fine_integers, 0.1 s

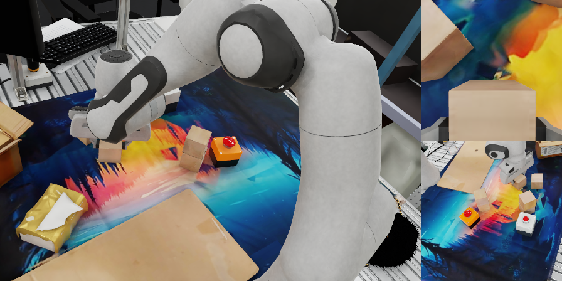R 553 143 49, 0 0 -100, -43 -90 0, 58. Camera -73 446 789, 50 -54 -68, -55 -80 23
55261,14299,4946,-30627,6919,80,5839

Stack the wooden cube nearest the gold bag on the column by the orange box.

55267,13219,7885,-30468,7558,75,5094
